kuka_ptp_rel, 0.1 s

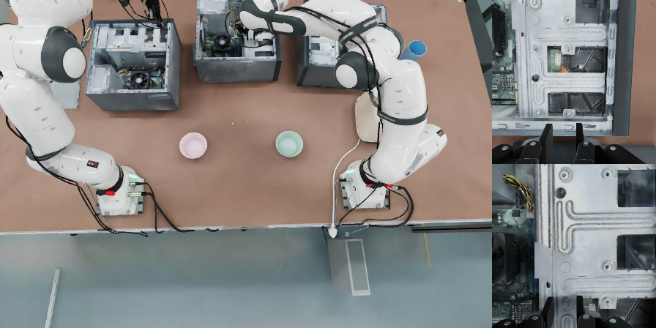R joints 32 46 10 -67 -10 116 43, 608 -52 162, 7 0 -100, 0 -100 0, 26. L joints -15 22 -4 -95 1 117 -109, 631 330 229, 0 0 -100, 100 1 0, 26. Camera -237 2 1144, 26 -2 -97, -3 -100 1

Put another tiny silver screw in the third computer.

R: PTP_REL {A1 -0.14, A2 -0.96, A3 0.57, A4 -0.20, A5 0.01, A6 -0.83, A7 -2.59}
R: GRIP(26.1)
L: GRIP(26.1)
